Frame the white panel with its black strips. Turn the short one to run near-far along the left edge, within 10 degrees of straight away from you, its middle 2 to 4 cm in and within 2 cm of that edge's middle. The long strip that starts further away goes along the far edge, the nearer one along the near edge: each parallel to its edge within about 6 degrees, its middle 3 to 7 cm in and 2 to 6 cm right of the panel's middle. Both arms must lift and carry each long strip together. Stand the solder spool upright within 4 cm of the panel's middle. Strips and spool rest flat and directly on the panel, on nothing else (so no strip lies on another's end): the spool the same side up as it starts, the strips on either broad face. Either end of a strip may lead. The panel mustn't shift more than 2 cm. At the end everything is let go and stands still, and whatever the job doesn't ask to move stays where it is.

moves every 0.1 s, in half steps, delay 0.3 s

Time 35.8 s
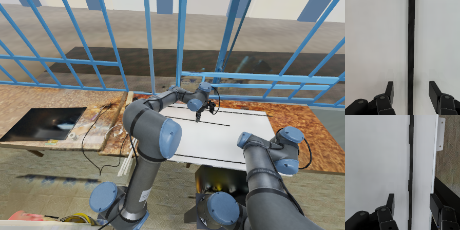C550 R633699324503600499487500401049 L555705409502600500482500402049

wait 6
L500504500
L500506500
L500508500
L499510498
L499510498
L499508498
L500508500
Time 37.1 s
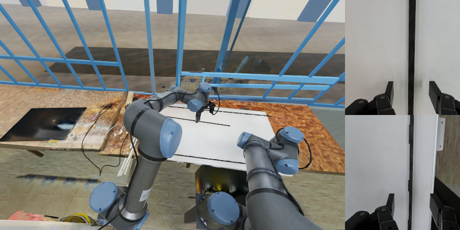C550 R633699324503600499487500401049 L555706409502600500482500402049

L499508498
L499508498
L499506498
L500506500
L500508500
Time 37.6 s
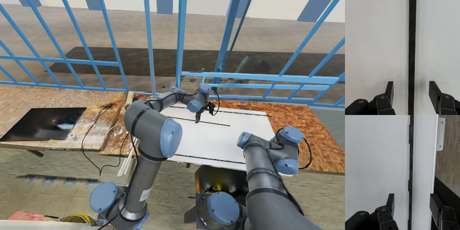C550 R633699324503600499487500401049 L555708409502600500482500402049

L500508500
L499508498
L499508498
L499506498
hold
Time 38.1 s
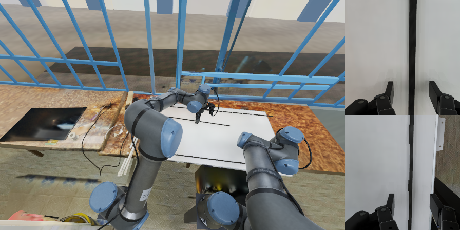C550 R633699324503600499487500401049 L555709409502600500482500402049

hold
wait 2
L500500500500502500460
L500500500500502500460
L500500500500500500460
L500500500500500500467
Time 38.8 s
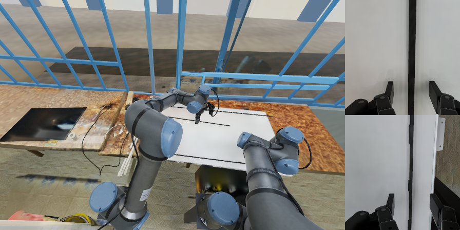C550 R633699324503600499487500401049 L555710409502600499482500402048

L500500500500500500482
L500500500500500500492
L500500500500500500492
L500500500500500500492
hold
